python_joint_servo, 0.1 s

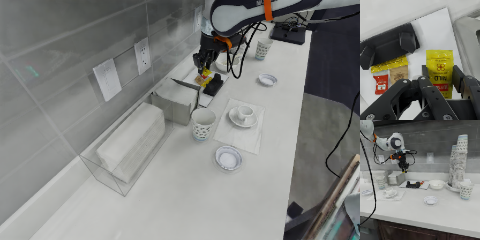R joints 0 31 8 -83 -6 121 12, 728 82 152, 10 0 -100, 2 100 0, 36. Camera 261 600 574, 52 -44 -73, -63 -78 2
arm.servo_j([0.007, 0.549, 0.140, -1.454, -0.110, 2.105, 0.209])
arm.gripper.move(0.036)

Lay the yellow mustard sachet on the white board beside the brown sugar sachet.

arm.servo_j([0.004, 0.730, 0.143, -1.203, -0.120, 2.024, 0.133])
arm.gripper.move(0.000)
